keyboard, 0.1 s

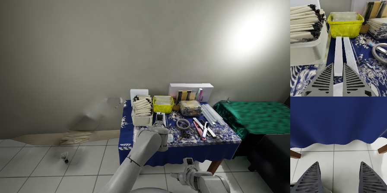R 236 851 380, -3 87 49, 100 3 2, 119. L 88 611 569, 8 64 76, 99 1 -11, 27. Base. Camera 633, 0 53 85, 100 0 0

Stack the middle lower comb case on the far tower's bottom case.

L> r6 s2 x7
